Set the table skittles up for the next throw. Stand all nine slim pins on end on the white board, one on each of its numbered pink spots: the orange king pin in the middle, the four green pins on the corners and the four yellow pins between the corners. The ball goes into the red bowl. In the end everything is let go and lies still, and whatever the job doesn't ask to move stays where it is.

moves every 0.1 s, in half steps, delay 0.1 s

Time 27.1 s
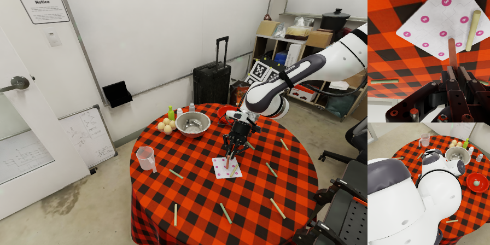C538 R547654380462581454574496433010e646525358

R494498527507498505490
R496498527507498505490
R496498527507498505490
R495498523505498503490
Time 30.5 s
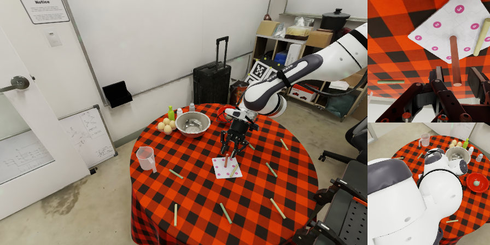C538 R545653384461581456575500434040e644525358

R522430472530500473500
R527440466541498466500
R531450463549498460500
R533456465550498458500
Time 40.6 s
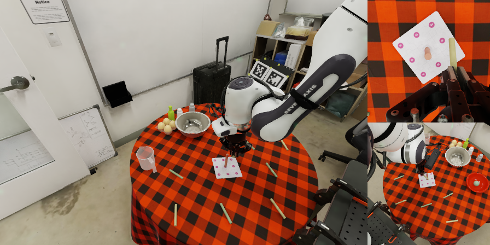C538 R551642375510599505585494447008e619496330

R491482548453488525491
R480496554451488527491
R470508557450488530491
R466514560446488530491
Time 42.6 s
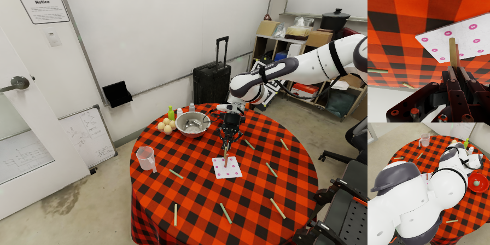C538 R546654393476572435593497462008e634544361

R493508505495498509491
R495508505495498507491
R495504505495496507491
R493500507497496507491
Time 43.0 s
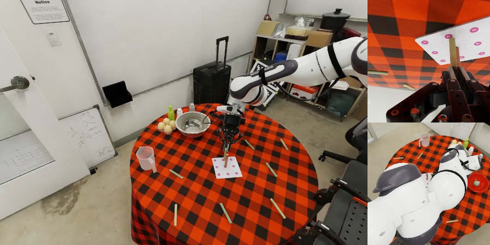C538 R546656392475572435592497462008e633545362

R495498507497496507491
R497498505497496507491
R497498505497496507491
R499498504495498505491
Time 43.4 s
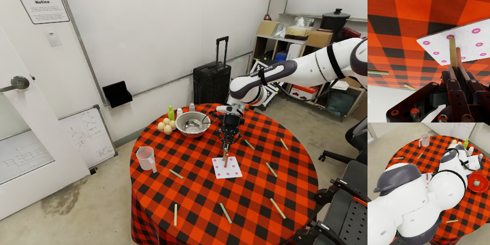C538 R546656393475572435593498463008e633546362

hold
hold
hold
hold
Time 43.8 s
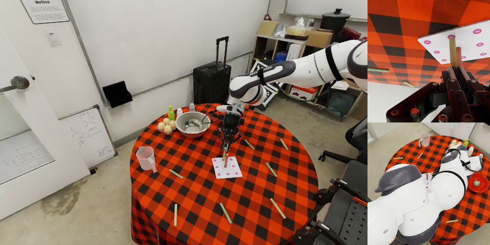C538 R546656393474570433593499463008e632548362

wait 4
R502500500
R502502500
hold
hold
R500500500500500500531
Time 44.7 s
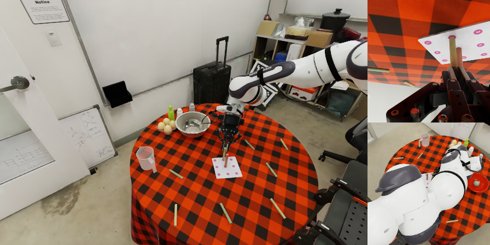C538 R545656393474570433593499463008e632548362

R500500500500500500531
R500500500500500500531
R500500500500500500521
R500490502500500500511
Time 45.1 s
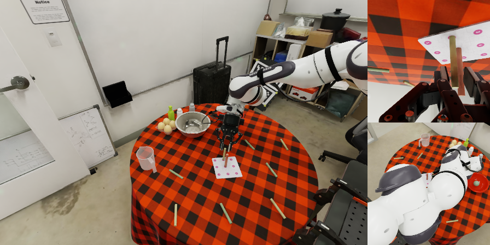C538 R545656393474570433593499463033e632548362

R501478504
R496456501502500500500
R492434497
R481422481514498496500
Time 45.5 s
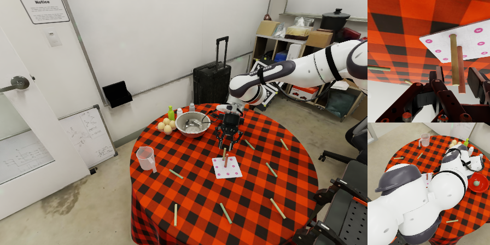C538 R545654394473569433593500463039e632547361

R476420463523496493500
R469432444535496489500
R470444432544496485500
R474462423552496482500
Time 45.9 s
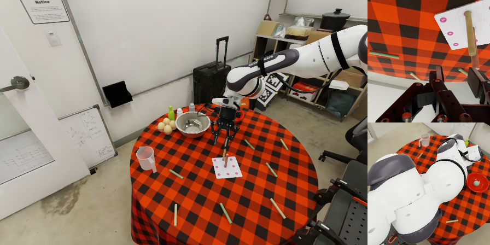C538 R538644391474575439593503464039e631536359

R478472418556494480500
R480478418558494479500
R480480420560494481500
R481482426560496481500
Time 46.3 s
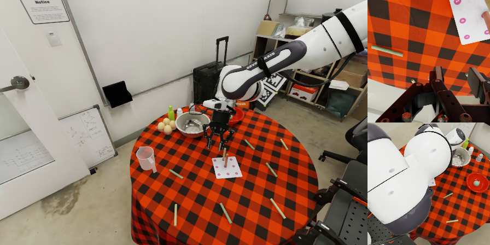C538 R529641381481589458595505468039e627520352

R482484430560496483500
R480482434560496483500
R476482435558496485500
R472482433559496487500
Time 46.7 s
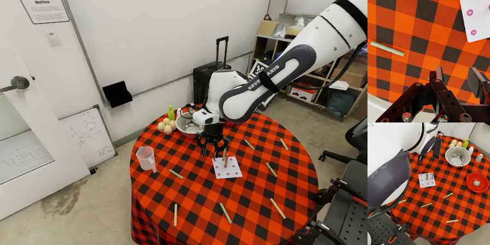C538 R523640370491598484596504473039e617508341

R466484432557496490500
R463488431555494492500
R461492429554494494500
R459498429552494494500
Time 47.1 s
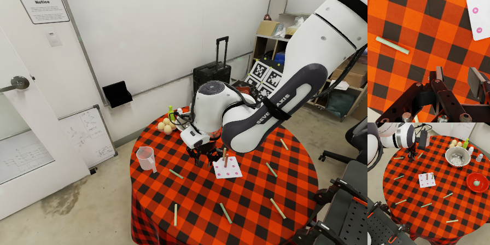C538 R516640361500599512597503477039e605503326

R459504429552494494500
R459510429550494495500
R458514433551494492500
R452522438551494490500
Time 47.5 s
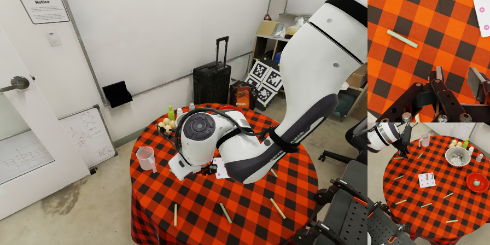C538 R509640351503593538598504482039e594502312

R449534439551494490500
R445548439549494491500
R443556442549494493500
R443564444547492493500
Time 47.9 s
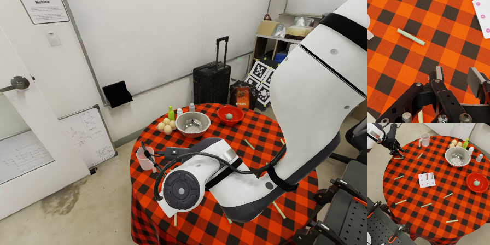C538 R503642341508579561599501485039e585508299

R441566446546492493500
R442572448536494495500
R442574450526496498500
R455560468516496502500
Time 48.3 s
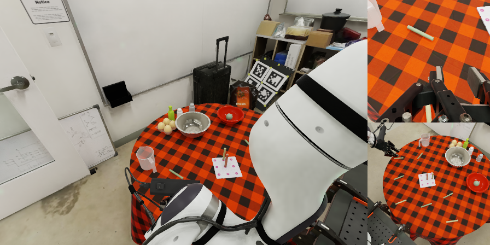C538 R497648332510564576599499488039e575520288

R460560476508498503500
R467556479
R470552478
R478548477
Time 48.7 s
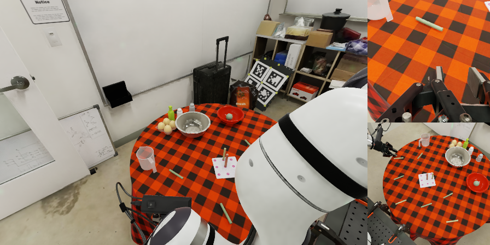C538 R491654328510560579599499489039e571530284

R484548476
R489546477
R493544479
R495542481
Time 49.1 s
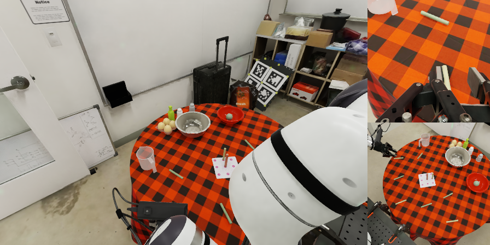C538 R488658326509559580599500489039e569535283

R497540480
R499540482
R501542482
R504536483
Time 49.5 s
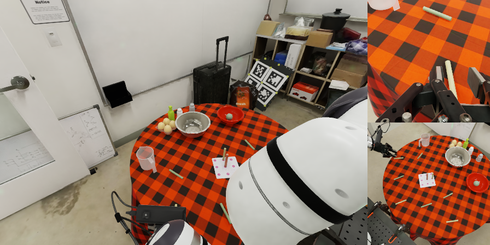C538 R487661325508559580599500490039e569538282

R504532485
R506526485
R506524487
R506522487
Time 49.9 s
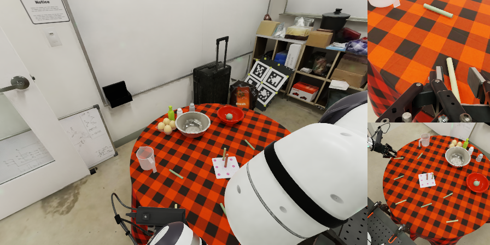C538 R487662325508559580599500490039e568539282

R508522487
R506522487
R505516491
R502508498
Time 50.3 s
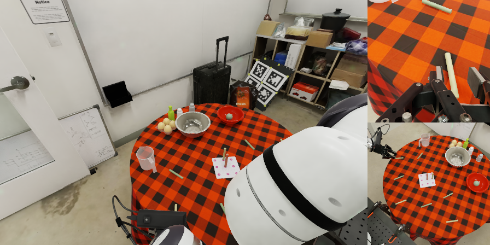C538 R488664323509560580599500489039e568540282

hold
R499498504
R499498504
R499498504
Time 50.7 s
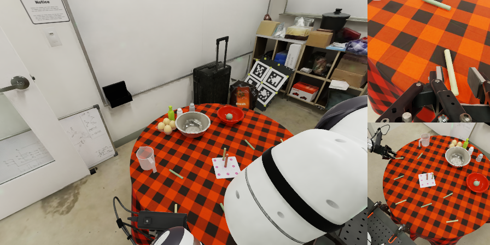C538 R488665323509560580599500489039e568541282

hold
hold
hold
hold
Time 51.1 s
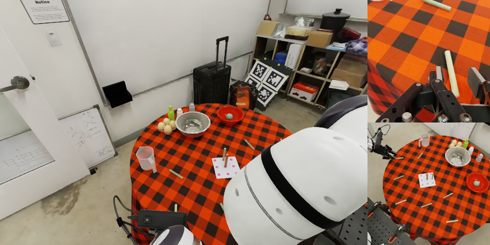C538 R487665323509560580599500489039e568541282

R500504498500494500500
R500510500500488500500
R500514500500488500500
R502520498498486500500
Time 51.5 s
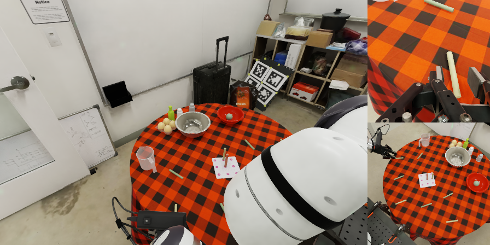C538 R487665324507559580600500491039e568541282

R500524498496484501500
R500522500496484503500
R502524502496490503500
R505524503496494503500
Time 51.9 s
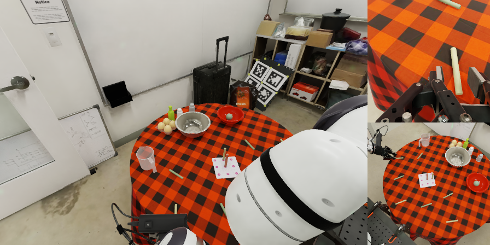C538 R486667323502559581600500498039e568541283

R502520502
R502518502
R500518502
R498520502
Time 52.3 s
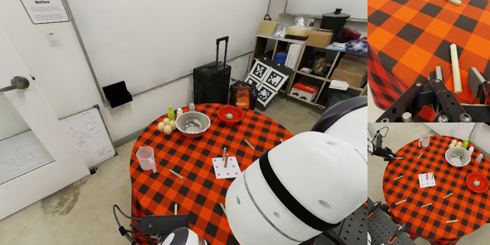C538 R487669323501559581600500499039e568542283

R498520502
R496522503
R494522503
R492522503
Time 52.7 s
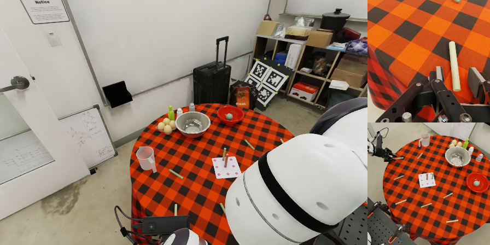C538 R488671323501559580600500499039e568543283

R492526503
R494528503
R494532501
R500500500500500500500
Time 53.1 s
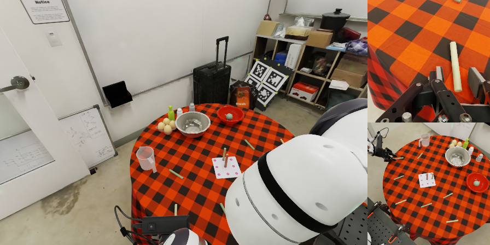C538 R487671323501559581600500499039e568543283

hold
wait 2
R500500500500500500460
R500500500500500500460
R500500500500500500464
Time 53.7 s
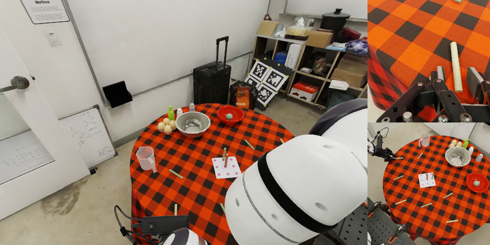C538 R487671323501559581600500499031e568543283

R502502498500500500474
R501502496498500500484
R499502496498500500491
R500502498498498500491
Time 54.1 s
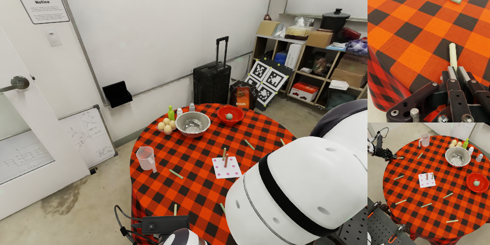C538 R487671323501559581600500498008e568543282

R500502500498498500491
R502490502
R506480501
R516460510496502501491
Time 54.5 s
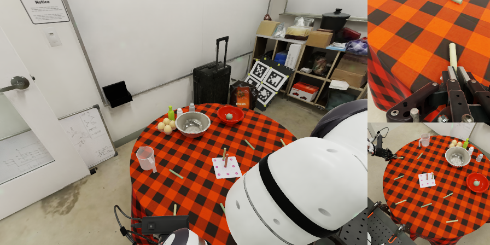C538 R487671323501559581600501499008e568542282

R527440516496504503491
R541424528489512510491
R554416535480520517491
R565414541473526524491
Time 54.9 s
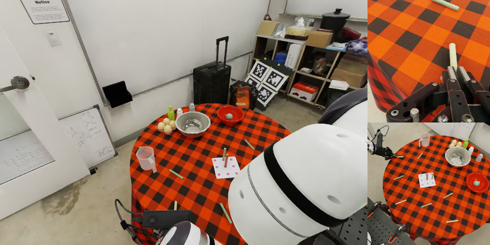C538 R488665325501561579600503497008e569536283

R573416544470530529491
R581420543468532531491
R584424538466534531491
R586430534466534531491
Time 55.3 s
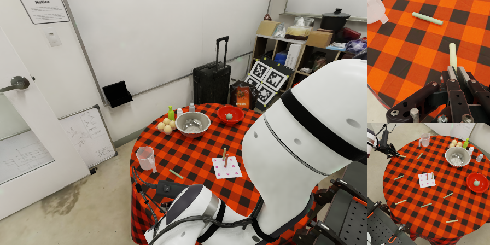C538 R495656333502572570597516481008e575521291

R586432532468532531491
R586436532468532531491
R586440532468532531491
R586444536468532531491
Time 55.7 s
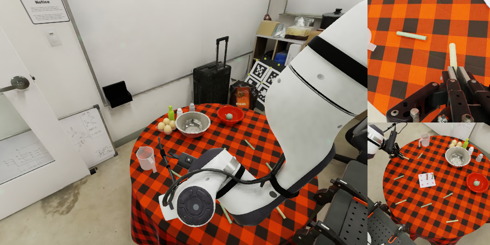C538 R504648340499583556588527462008e584508299

R586448538468532531491
R587452540470532531491
R587458540470534531491
R585464540470534529491
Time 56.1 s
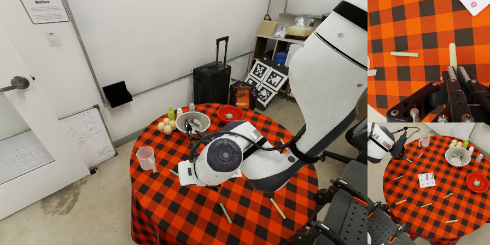C538 R514643347492590543575533443008e594499306

R585468540470532529491
R583474540470532531491
R581478541470532531491
R581482541470532531491
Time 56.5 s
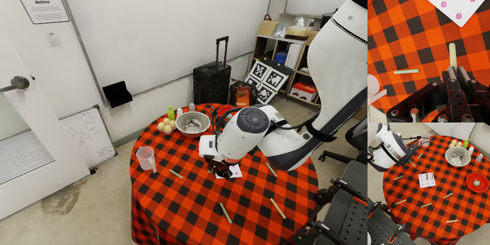C538 R525640355483594529558534426008e603495312

R579486541470532529491
R577490541470530529491
R575492541470528529491
R573494542470526531491
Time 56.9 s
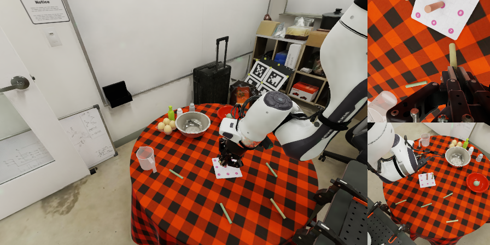C538 R536639364472594518538528412008e612494322

R571498542470526531491
R567504543470526533491
R559510542468526533491
R551516541469524535491
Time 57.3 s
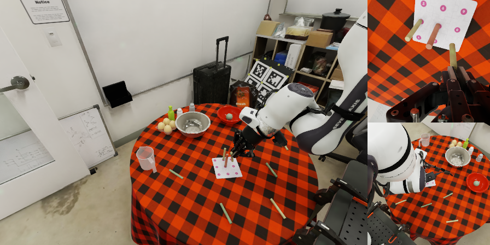C538 R549638372461591511517519403008e630497335

R543520544469524537491
R531536546475520534491
R515544544480514529491
R495540535487508522491
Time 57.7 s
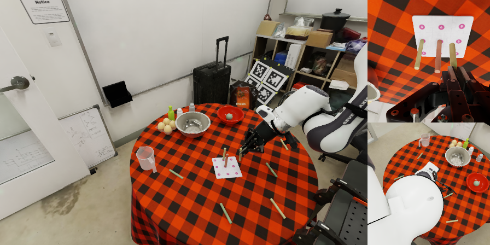C538 R560642378448585504500505400008e653507348

R475538524492502515491
R466532519498498510492
R466526517501496506491
R472520516503494504491
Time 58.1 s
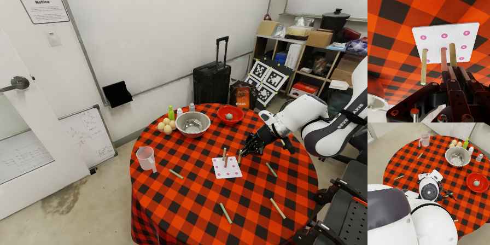C538 R560649381442581502494498400008e662519354

R476516514504494501491
R484516513506494501491
R487518510506494499491
R489516510506494499491
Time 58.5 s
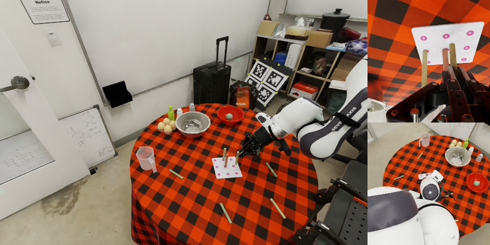C538 R558652382441581501494497400008e661523356

R489512510506494501491
R489510510504496501491
R489508510504496501491
R489506510504496501491
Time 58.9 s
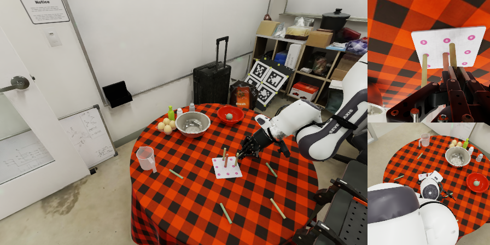C538 R558654382441581501495497400008e659524357

R489502510506496501491
R489500510506494501491
R489498508504494501491e498504502
R489496510504494501491
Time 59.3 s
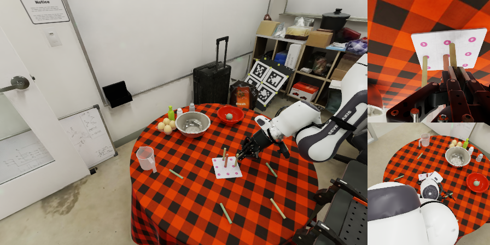C538 R558655382441581501495498400008e658525357

R491496507e502502502
R495498505e502502500
Re502500500
Re502498500
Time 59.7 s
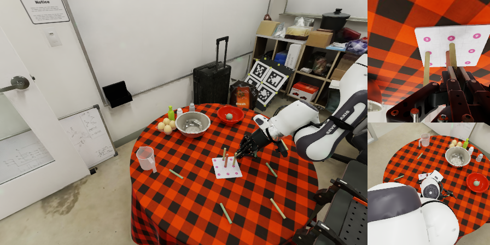C538 R556655383440580502497500400008e658526357

R506500499e500496498
R504500499e496494499
Re492494499
R501500496e490492498
